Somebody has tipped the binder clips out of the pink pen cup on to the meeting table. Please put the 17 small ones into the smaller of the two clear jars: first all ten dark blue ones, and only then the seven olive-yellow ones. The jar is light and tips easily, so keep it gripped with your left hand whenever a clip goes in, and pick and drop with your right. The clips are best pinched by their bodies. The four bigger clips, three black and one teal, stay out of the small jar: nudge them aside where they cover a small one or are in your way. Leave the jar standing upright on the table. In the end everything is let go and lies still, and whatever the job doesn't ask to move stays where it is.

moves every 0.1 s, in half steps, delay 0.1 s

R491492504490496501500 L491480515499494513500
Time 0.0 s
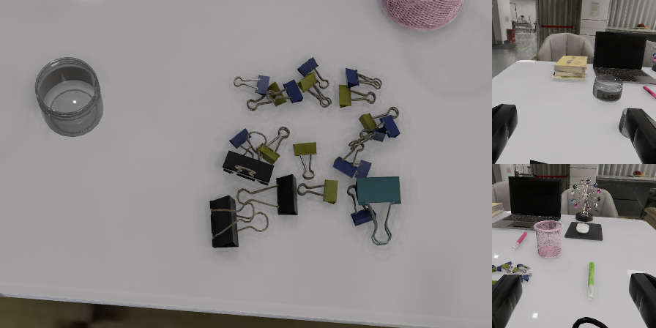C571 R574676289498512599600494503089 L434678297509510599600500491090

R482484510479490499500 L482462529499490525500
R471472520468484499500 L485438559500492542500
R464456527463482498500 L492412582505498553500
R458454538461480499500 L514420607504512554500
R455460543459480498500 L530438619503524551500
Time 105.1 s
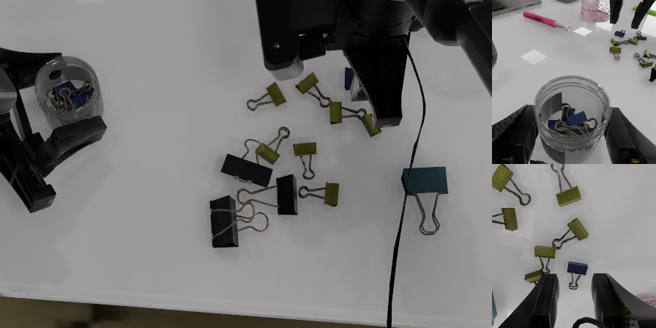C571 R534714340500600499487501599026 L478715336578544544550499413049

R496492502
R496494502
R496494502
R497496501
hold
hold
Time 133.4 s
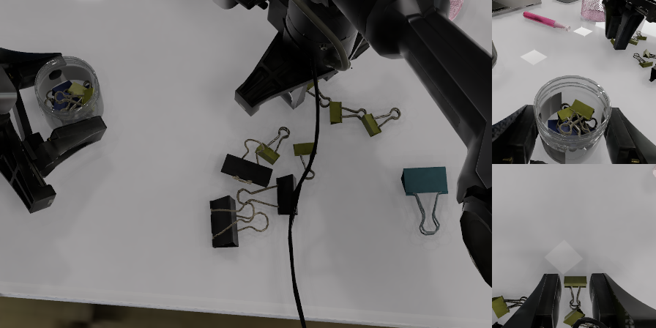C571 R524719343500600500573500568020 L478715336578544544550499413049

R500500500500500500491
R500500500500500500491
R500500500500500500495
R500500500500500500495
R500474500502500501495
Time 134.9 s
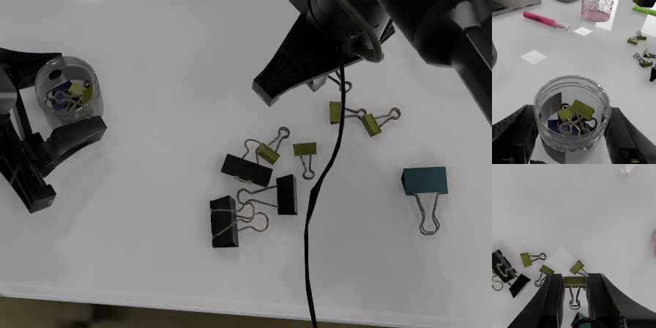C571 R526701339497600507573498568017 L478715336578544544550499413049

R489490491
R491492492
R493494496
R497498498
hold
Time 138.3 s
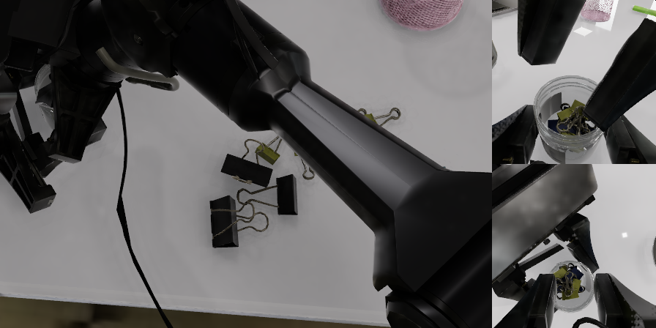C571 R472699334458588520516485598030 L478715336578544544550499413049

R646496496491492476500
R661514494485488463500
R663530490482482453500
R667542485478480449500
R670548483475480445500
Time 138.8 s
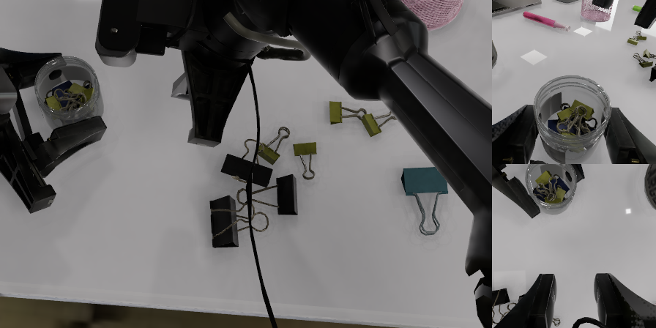C571 R500699335474596514508487599030 L478715336578544544550499413049

R655550481476482452500
R637552479478484460500
R595558479481490474500
R560564478484494483500
R533548481487496490500
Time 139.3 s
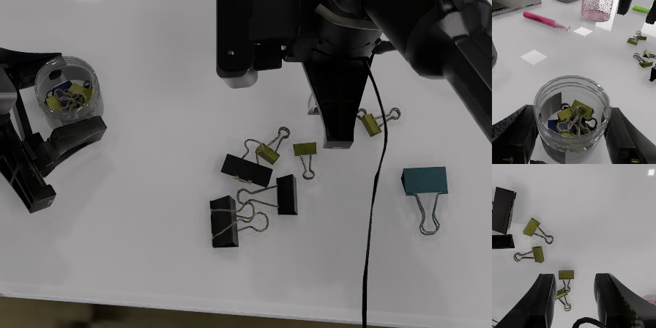C571 R525707335496600505497495600030 L478715336578544544550499413049

R520536482488496493500
R518526483488496493500
R517524480486498492500
R517526480486498492500
R517526480486498492500
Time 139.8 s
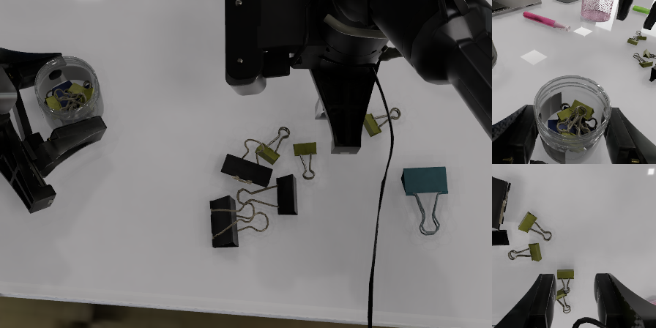C571 R526709335496600506497494600030 L478715336578544544550499413049

R516522482488498493500
R514514485490498494500
R508506491493498496500
R503502495
hold
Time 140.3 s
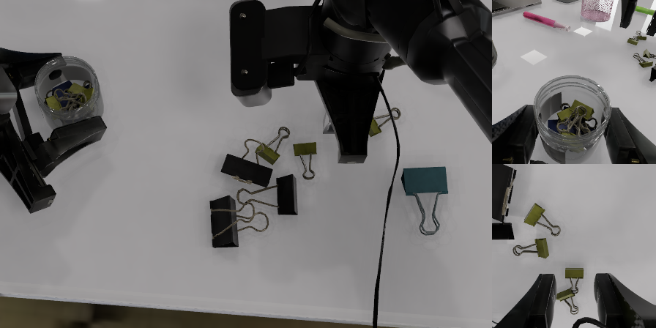C571 R528713333499600500496499600030 L478715336578544544550499413049

hold
hold
R502516504
R504536505
R504540505
R502540504
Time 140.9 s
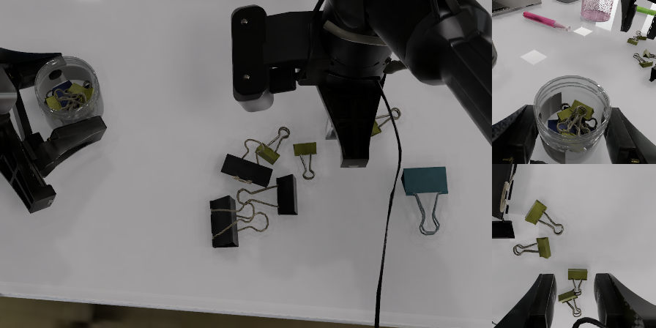C571 R529715332499600499496501600030 L478715336578544544550499413049

R501526503
R501514503
R501506503
R501504503
R501504503
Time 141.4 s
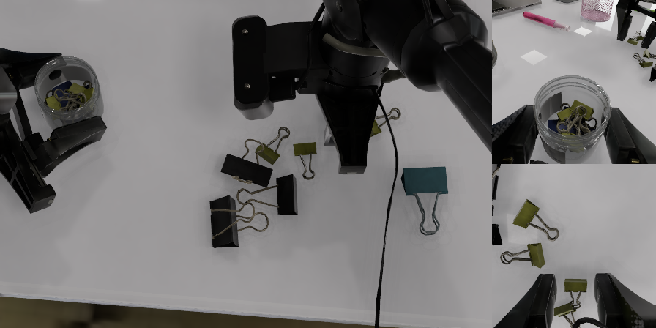C571 R529719333499600499496501600030 L478715336578544544550499413049

hold
R499502502503500499495
R500502500501500498495
R500500500501502498490
R498500499500500500490
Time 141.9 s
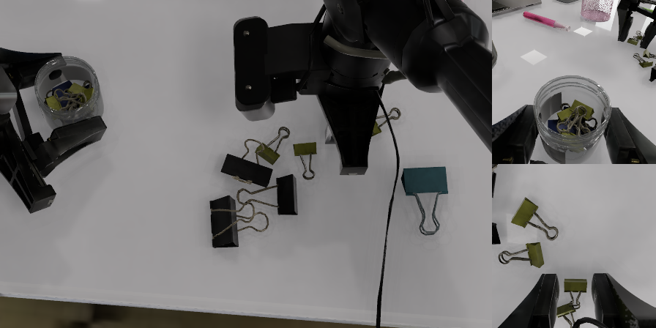C571 R529719333499600500495500600024 L478715336578544544550499413049

R498500499500500500490
R498500499500500500491
R498500499500500500491
R498500499500500500495
R498500499500500500495
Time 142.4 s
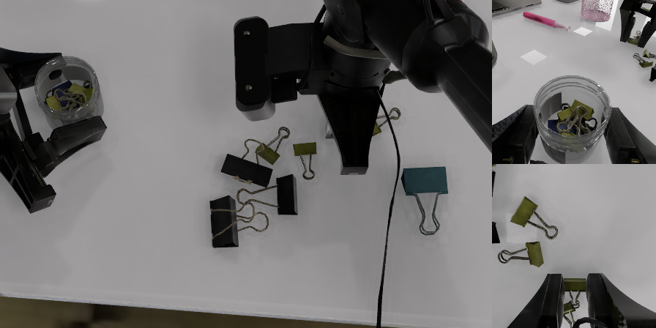C571 R529719333500600500495500600017 L478715336578544544550499413049

R498476499502500501495
R498450499503500502505
R504422500506500501500
R509398501508500503500
R515400502508500503500
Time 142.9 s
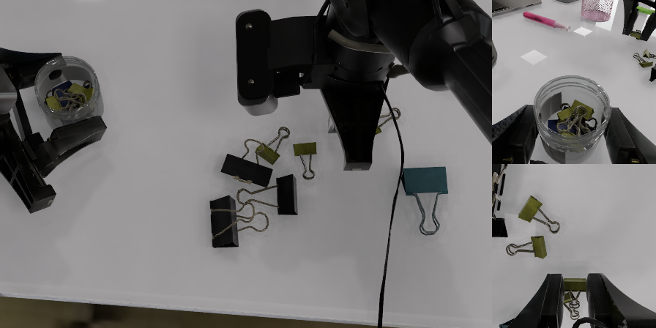C571 R529716333499600501495499600017 L478715336578544544550499413049

R520410503507500504500
R520440503
R512462503
R505478503
R502482504
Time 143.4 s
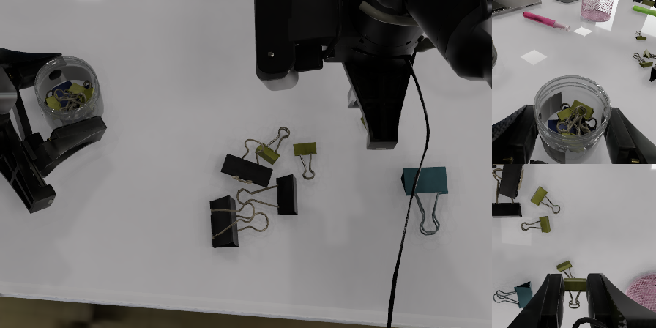C571 R532703333498600505496495600017 L478715336578544544550499413049

R501482503
R501482503
R501486503
R501490503
R500496500
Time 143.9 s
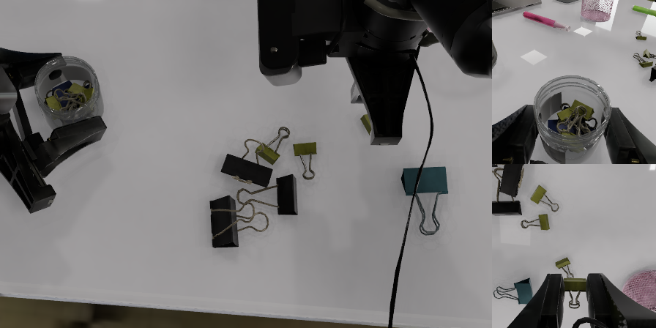C571 R532701334498600505496495600017 L478715336578544544550499413049

hold
hold
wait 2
R463498498503498507500
R426494499504496512500
R382488500511490523500
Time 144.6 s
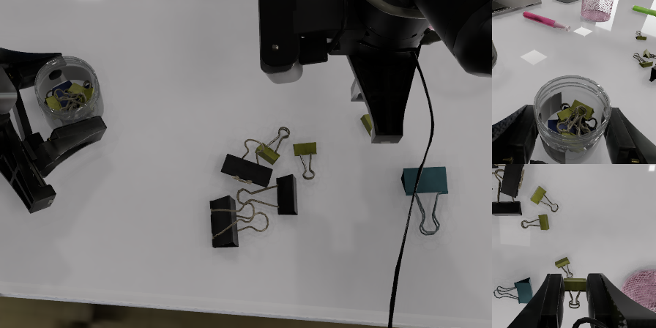C571 R532700334497600505496494600017 L478715336578544544550499413049

R350488499513486532500
R337494501516484538500
R332494502519484542500
R333492505522484544500
R331490506522484544500
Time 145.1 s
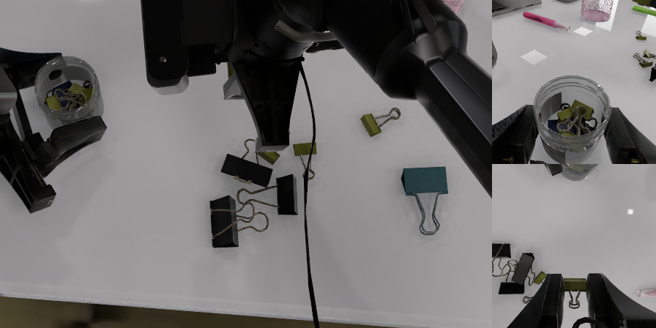C571 R503696332475596513487483598017 L478715336578544544550499413049

R345496508519490533500
R358500509514496523500
R383506507509500515500
R403508508506502513500
R437502510507502511500
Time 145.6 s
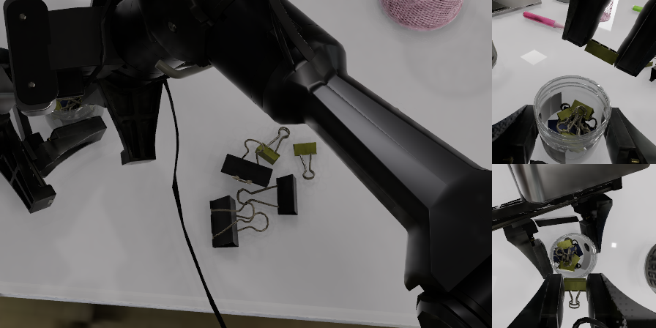C571 R478698331460590517483475595017 L478715336578544544550499413049

R463494510506504509500
R480486513507504507500
R482482515509504508500
R483484513509504508514
R484486511506502509514
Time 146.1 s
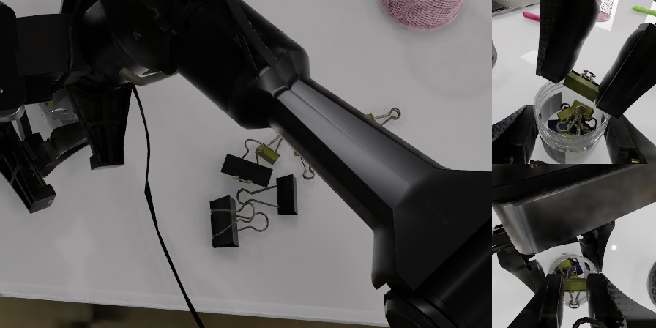C571 R472700331459590517483474595019 L478715336578544544550499413049

R488486509506502506509
R491490506504502505500
R493492503
R494496501
R498498499
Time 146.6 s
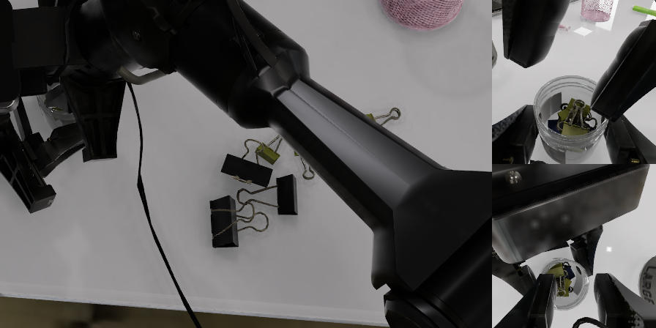C571 R470699333457588520485471595030 L478715336578544544550499413049

hold
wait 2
R532492498500498496500
R560486497498496492500
R605488494498492485500
R640494497495490481500
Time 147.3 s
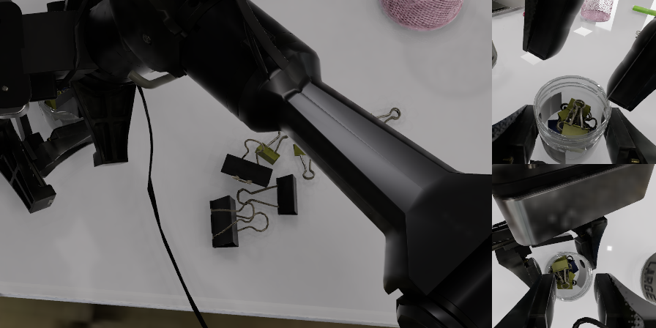C571 R473698332458589519484472595030 L478715336578544544550499413049

R659512495492486471500
R661524491487484464500
R658534487484480457500
R664540486482478453500
R668544484480476452500
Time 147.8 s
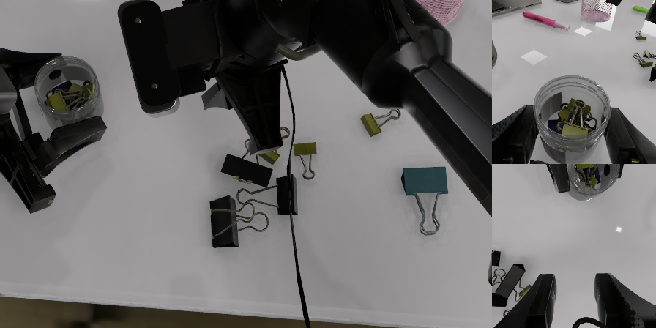C571 R504699332474596513470479593030 L478715336578544544550499413049

R670546480477478453500
R652548479479480461500
R632552476481484467500
R592558477483490478500
R558562479486494484500
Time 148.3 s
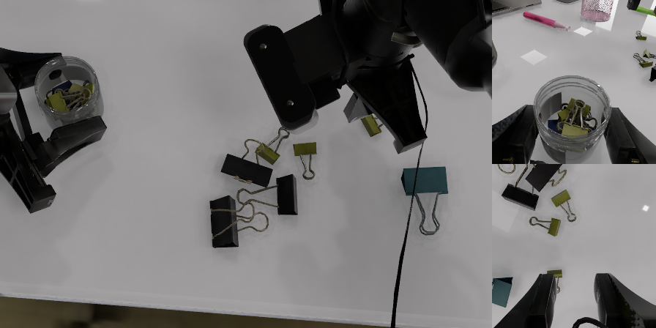C571 R531706332494600505457493590030 L478715336578544544550499413049

R534548483487496490500
R525536482487496490500
R523530481486498492500
R523530479485498491500
R524530480485498491500
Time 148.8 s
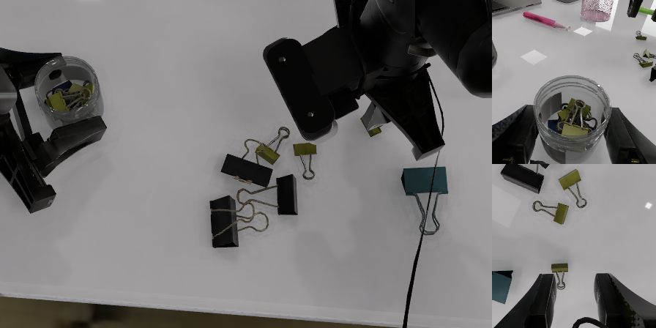C571 R534709332495600506456493589030 L478715336578544544550499413049

R523530479485498491500
R520524482488498493500
R514514485490498494500
R509506489493498496500
R504502493
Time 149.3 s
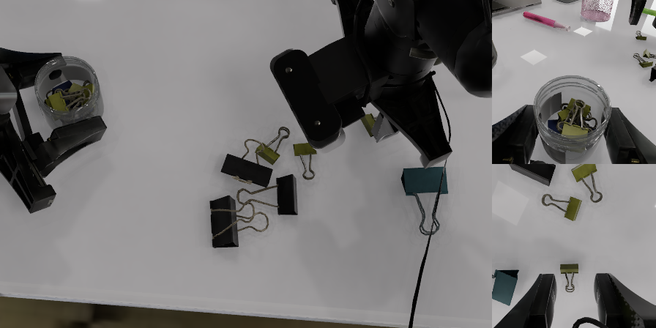C571 R536712330498600501455498589030 L478715336578544544550499413049

hold
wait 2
R502518501
R503536502
R502542501
R500538504
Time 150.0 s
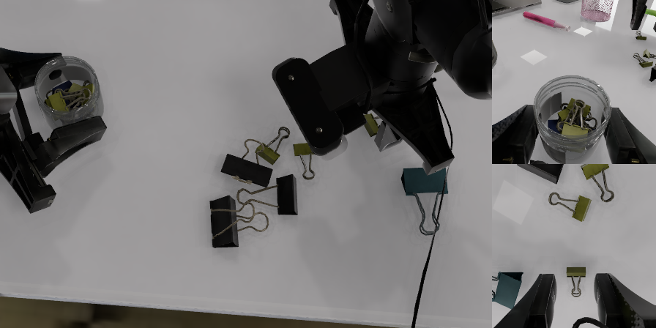C571 R537715329499600499454501589030 L478715336578544544550499413049

R498522503
R499512506
R500506504
R498504503
R498502503
